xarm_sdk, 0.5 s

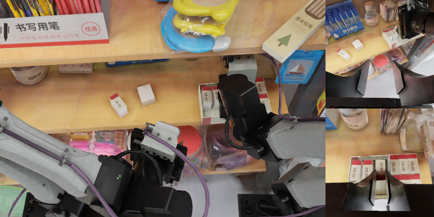R 268 -120 46, 89 5 -44, 8 -100 4, 19. L 114 26 116, 93 -34 -16, -35 -93 -7, 53. Camera -249 6 853, 51 4 -86, 2 -100 -3
right.set_servo_cartesian([267.9, -119.7, 45.7, 175.3, -63.6, 8.6])
right.set_gripper_position(185)
left.set_servo_cartesian([113.7, 25.7, 116.2, -155.5, -80.0, -44.8])
left.set_gripper_position(516)

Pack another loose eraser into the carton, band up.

right.set_servo_cartesian([266.2, -105.5, 41.7, 210.1, -61.8, -20.4])
right.set_gripper_position(63)
left.set_servo_cartesian([114.6, 26.5, 117.8, -153.4, -79.9, -46.6])
left.set_gripper_position(525)
